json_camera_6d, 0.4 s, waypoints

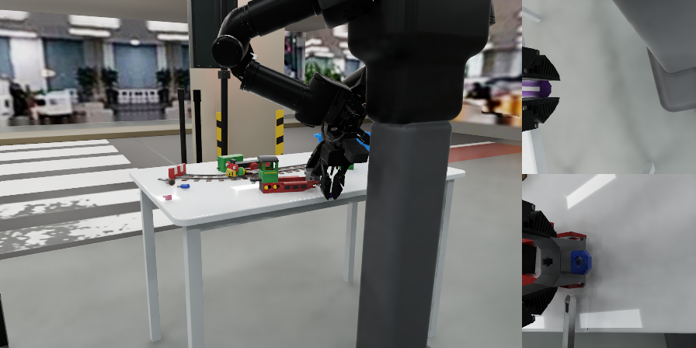R 174 -10 1272, -50 85 14, 24 29 -93, 48. L 206 60 1133, -6 88 47, -97 6 -23, 18. Camera 344, 0 -97 -23
{"right": {"position": [0.174, -0.010, 1.272], "rotation": [0.829, 0.434, 0.352, 0.239, 0.294, -0.925], "gripper": 0.048}, "left": {"position": [0.206, 0.060, 1.133], "rotation": [0.225, 0.467, -0.855, -0.973, 0.056, -0.226], "gripper": 0.018}}

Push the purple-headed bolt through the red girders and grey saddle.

{"right": {"position": [0.175, -0.005, 1.271], "rotation": [0.829, 0.434, 0.354, 0.241, 0.294, -0.925], "gripper": 0.003}, "left": {"position": [0.206, 0.060, 1.133], "rotation": [0.226, 0.466, -0.856, -0.973, 0.057, -0.226], "gripper": 0.000}}
